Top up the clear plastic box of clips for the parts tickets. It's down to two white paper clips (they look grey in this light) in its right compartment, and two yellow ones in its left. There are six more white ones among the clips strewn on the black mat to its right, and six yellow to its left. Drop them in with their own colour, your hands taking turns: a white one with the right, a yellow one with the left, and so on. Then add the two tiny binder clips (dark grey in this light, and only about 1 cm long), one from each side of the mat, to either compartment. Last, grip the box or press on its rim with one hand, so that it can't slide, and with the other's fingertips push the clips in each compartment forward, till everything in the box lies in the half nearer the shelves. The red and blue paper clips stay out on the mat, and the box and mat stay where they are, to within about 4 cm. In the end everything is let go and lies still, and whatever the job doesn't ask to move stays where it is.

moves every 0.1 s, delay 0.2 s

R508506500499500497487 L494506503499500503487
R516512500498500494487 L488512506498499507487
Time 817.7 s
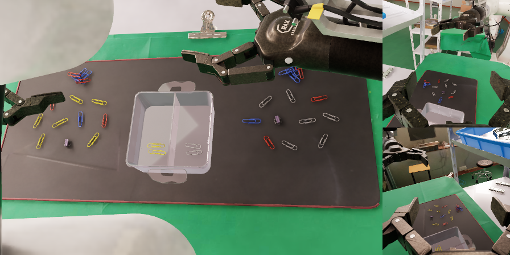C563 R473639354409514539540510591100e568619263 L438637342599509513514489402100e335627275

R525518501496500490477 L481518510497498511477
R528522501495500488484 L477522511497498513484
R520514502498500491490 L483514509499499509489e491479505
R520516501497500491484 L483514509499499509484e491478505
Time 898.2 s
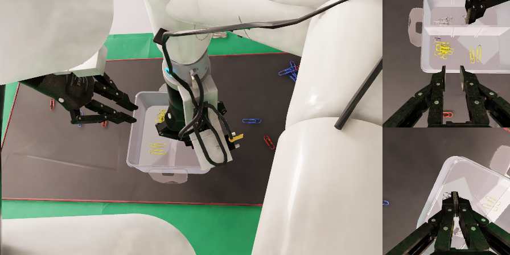C563 R464716344485599500408487463000e521595320 L439701356558581493492497400021e355603315

R503501515 L499502499
R502496508500502500500 L499503499
R502491502500503500500 L499503499
R501479499499505500500 L499502499
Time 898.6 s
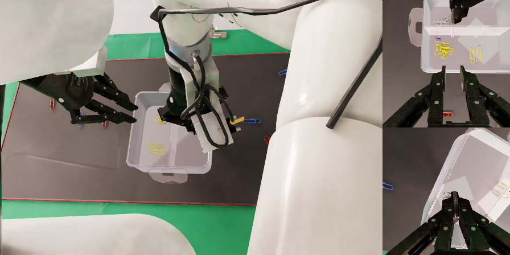C563 R464716350485599501408487463000e519595321 L439701356558581493492497400021e355603315

R500470500499507501500 L499502499
R489466495500507503500e507485500 L499502499
R480465488500506505500 L499502499
R471479483500505506500 L499502499
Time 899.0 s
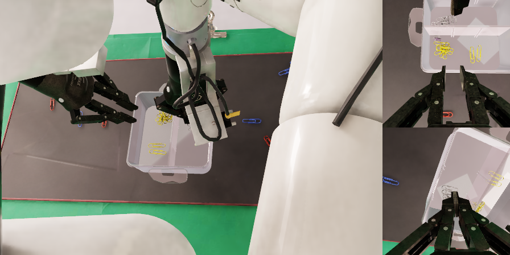C563 R464707350485599501405485471000e520591321 L439701356558581493492497400021e355603315

R470493482500505506500 L499503499
R471501482500503506500 L499503499
R475512486499503505500 L499502499
R479523490498505505500 L499502499
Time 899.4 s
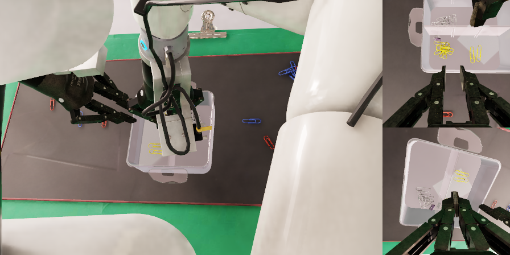C563 R453701343477597503405478480000e522589321 L439701356558581493492497400021e355603315

R485522491498504503500 L499502499
R492521496499504502500 L499502499
R494524500500506502500 L499502499
R498521498499506501500 L499502499
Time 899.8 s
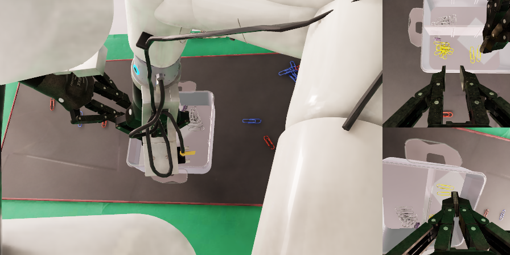C563 R445708340471596503405472486000e521596320 L439701356558581493492497400021e355603315

R499513498499504500500 L499502499
R499506501 L499503499
R499505500 L499503499
R500502504 L499502499
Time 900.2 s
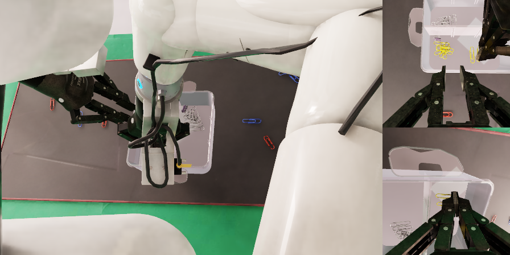C563 R444715340471595504405471493000e521601319 L439701356558581493492497400021e355603315

R500502508 L499502499
R502502514 L499502499
R503502518 L499502499
R504502520 L499502499
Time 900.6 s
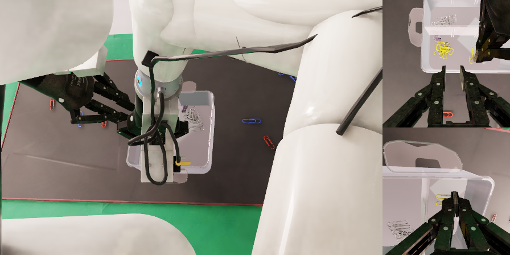C563 R443715342470595504405470493000e520601319 L439701356558581493492497400021e355603315

R505502520 L499502499
R506502519 L499502499
R506502517 L499502499
R506497510 L499502499
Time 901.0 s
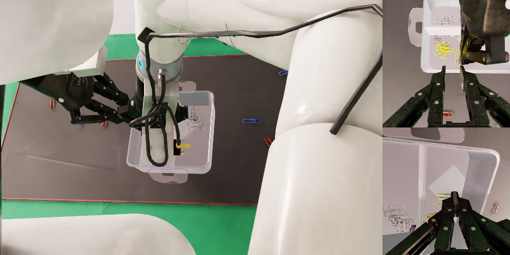C563 R443715349469595504405470492000e518601320 L439701356558581493492497400021e355603315

R505492504 L499502499
R503481501 L499502499
R500471500 L499502499
R507462501500500498500 L499502499
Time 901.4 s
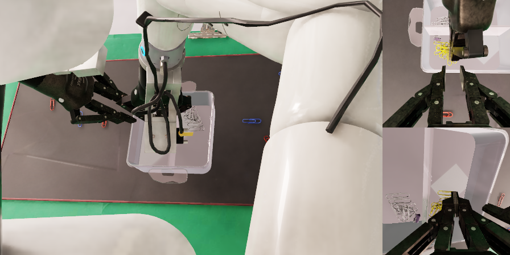C563 R445714352471596504405471493000e516599321 L439701356558581493492497400021e355603315

R514457500500500496500 L499502499
R522469501500500494500 L499502499
R526485501499499494500 L499502499
R526495499498500494500 L499502499
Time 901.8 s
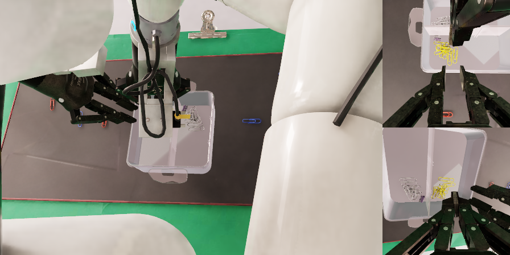C563 R449700352474597504404475493000e517590322 L439701356558581493492497400021e355603315

R521495500499501496500 L499502499
R512496500 L499502499
R511497500500500498500 L499502499
R511497499500499497500 L499502499
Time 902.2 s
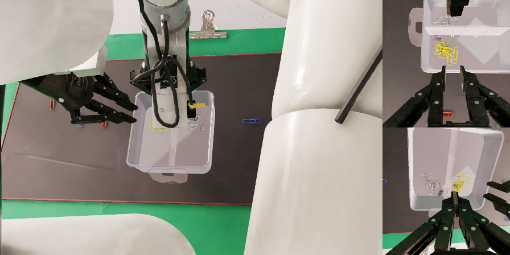C563 R457697352480598503402481494000e518586322 L439701356558581493492497400021e355603315

R510497499 L499502499
R508498499499500498500 L499502499
R509498499e498490500 L499502499
R508498500500500498500e498488500 L499502499
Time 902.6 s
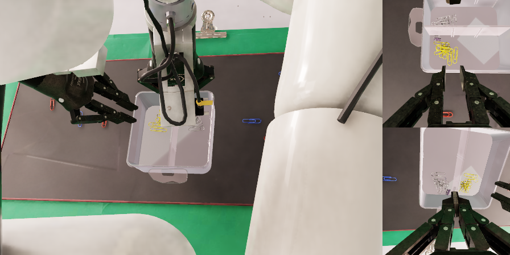C563 R461696352483599502402483493000e518584322 L439701356558581493492497400021e355603315

R507497501500500498500 L499502499
R504498500 L499502499
R502498499 L499502499
L499502499
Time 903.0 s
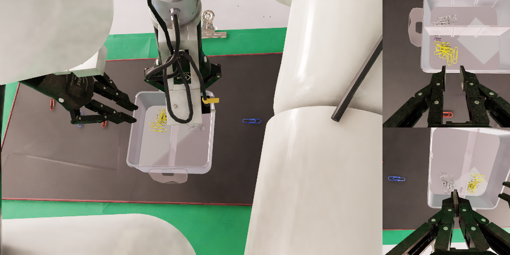C563 R464696352486599502401486494000e518581322 L439701356558581493492497400021e355603315

L499502499
L499502499
L499502499
L499502499
L499502499
L499502499
R506497498 L499495499
R512494497 L498488499
R523489495500500500540 L491477498500500500540
R529486492500500500540 L484470498501500500540
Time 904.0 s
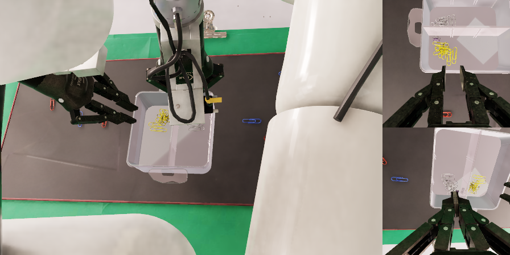C563 R466695351486599501401486493000e520581321 L439700355558581493492497400021e355602314

R521490495500500500540 L487479501501499500540
R521490495500501500540 L483481500500499499530
R525487493500500500540e524484489 L477480496500500499519
R530486494501500500528e526482487 L474477498500499500509
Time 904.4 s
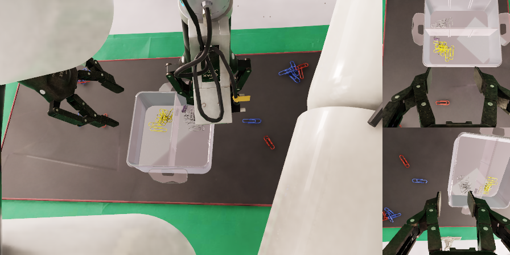C563 R475691348486599501401486493046e529577318 L435692354558581493491497400066e351597313

R519490497501501500512 L482484499
R514493497 L486487499
R514493496 L486489498
R515493496 L487489499
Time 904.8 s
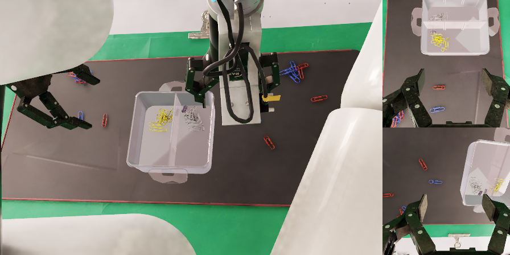C563 R484686346486599502401487494080e537573314 L427685352558581492491497400080e348594310

R511494497 L489490500
R508495498 L491492500
R505497499e504490496 L494494501
R505498499e503489496 L495495501e496491496
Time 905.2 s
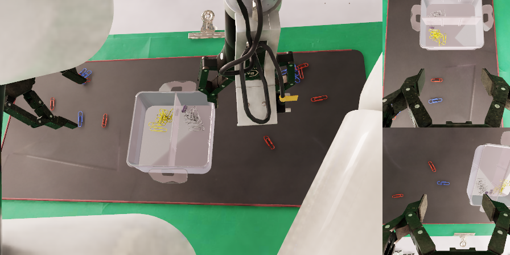C563 R489684344487599502401487494080e540571312 L422681351557581492491497400080e345592309

R505497500 L495495500e495490496
R506497499 L493493502
R506497499 L493493501
R504498499 L495496500
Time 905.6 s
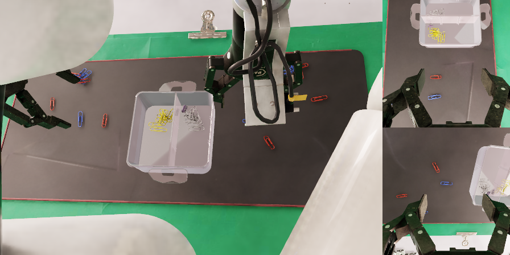C563 R491682343487599502401487494080e542568310 L421680351558581492491497400080e344589308

R502499500 L497498500
hold
hold
hold
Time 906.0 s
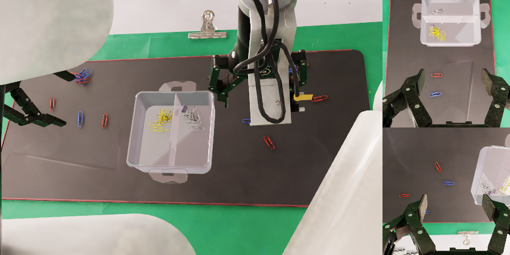C563 R493682343487599502401487494080e543568309 L419678351558581493491497400080e344588307

hold
hold
hold
hold
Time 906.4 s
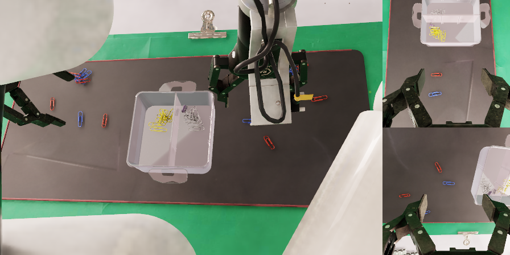C563 R493682343487599502401487494080e543568309 L419678351558581493492497400080e344588307

hold
hold
hold
hold
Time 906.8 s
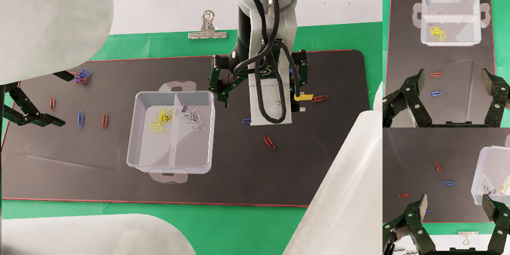C563 R493682343487599502401487494080e543568309 L419678351558581493492497400080e344588307

hold
hold
hold
hold
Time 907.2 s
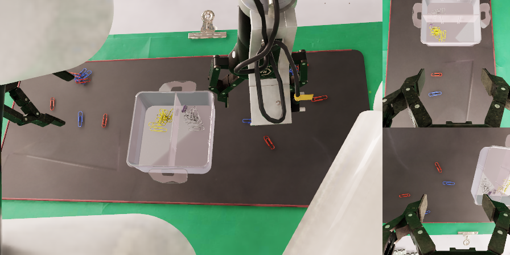C563 R493682343487599502401487494080e543568309 L419678351558581493492497400080e344588307

done
